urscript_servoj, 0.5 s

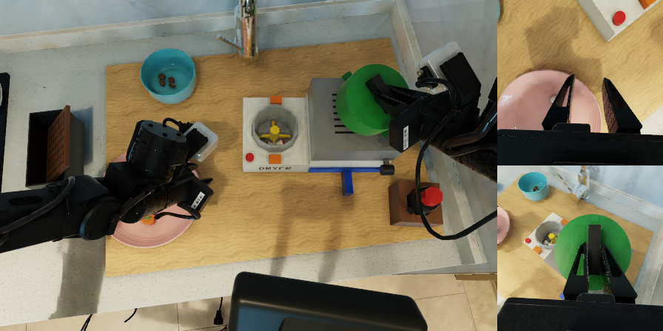R joints 23 94 -81 -2 12 -19, 481 -120 238, 64 57 -52, 67 -75 1, 14. L joints -31 92 -55 -2 9 10, 364 153 99, 46 -29 -84, -53 -85 0, 30. Camera 208 44 702, 30 4 -95, 13 -99 0
servoj([0.4093, 1.6461, -1.4164, -0.0435, 0.2095, -0.3321]) # right
rq_move(217) # right
servoj([-0.5419, 1.6036, -0.9553, -0.0307, 0.1567, 0.1741]) # left
rq_move(171) # left

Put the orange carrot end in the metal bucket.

rq_move(255) # right
servoj([-0.3813, 1.3951, -0.5981, -0.2141, 0.0051, 0.2993]) # left
